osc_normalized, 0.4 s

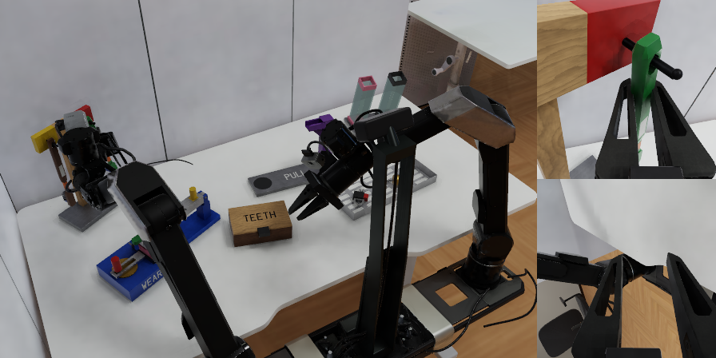R 198 63 130, 12 78 -61, -6 -61 -79, 33. L 581 380 213, 95 -30 -7, -28 -95 16, 15. Camera -504 504 922, 68 -36 -65, -48 -88 -1

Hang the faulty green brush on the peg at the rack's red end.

[0.000, 0.000, 0.000, 0.000, 0.000, 0.000, 0.30, 0.000, 0.016, -0.001, -0.003, 0.003, 0.001, 0.33]
